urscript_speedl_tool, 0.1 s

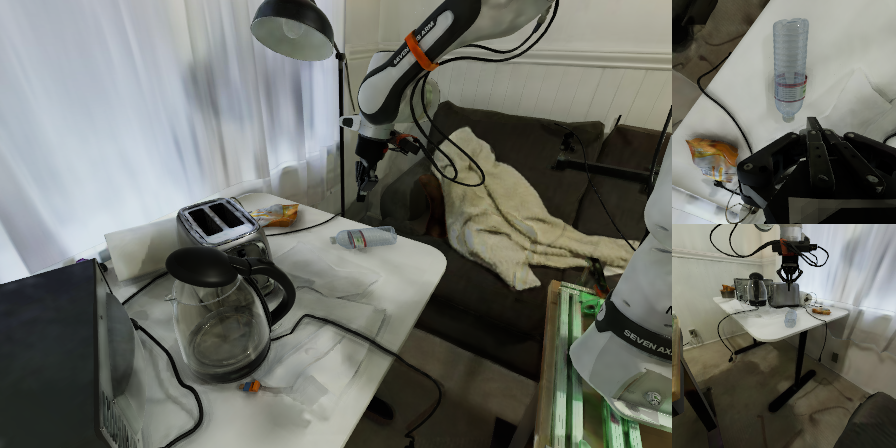R 68 381 782, -14 99 -2, 19 0 -98, 0. Camera 552, 0 51 86, 100 0 0

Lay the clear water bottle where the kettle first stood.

speedl(in_tool([0.018, -0.020, 0.003, 0.00, 0.00, 0.00]), a=5)
rq_move(254)
